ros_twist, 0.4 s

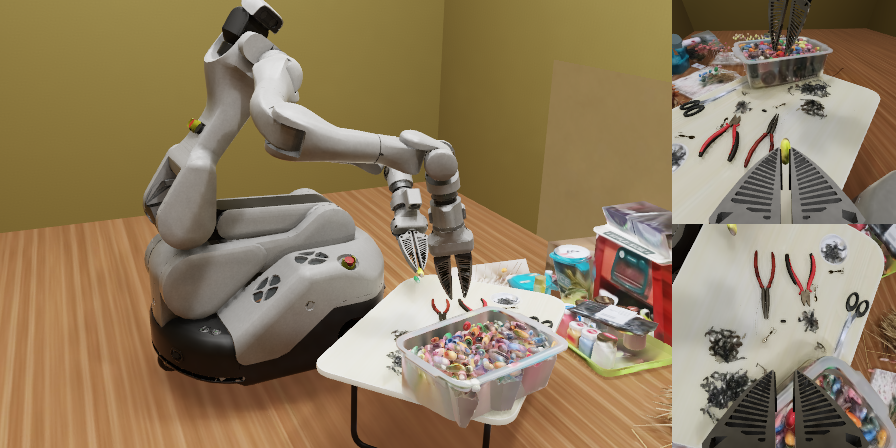R 264 -584 151, 20 -1 -98, 85 -49 17, 23. L 325 -316 98, -21 -76 -62, -97 25 2, 10. Base. Head -54 47. Camera -668 -1881 895, 40 85 -34, 90 -43 0

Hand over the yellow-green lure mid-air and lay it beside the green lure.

right_twist: {linear: {x: -0.064, y: -0.264, z: -0.005}, angular: {x: 0.00, y: 0.22, z: -0.67}}
right_gripper: {position: 0.024}
left_twist: {linear: {x: 0.040, y: 0.135, z: -0.133}, angular: {x: 0.10, y: 0.12, z: -0.05}}
left_gripper: {position: 0.004}
cmd_vel: {linear: {x: 0.000, y: 0.000}, angular: {z: 0.000}}
head: {pan: 0.00, tilt: 0.00}
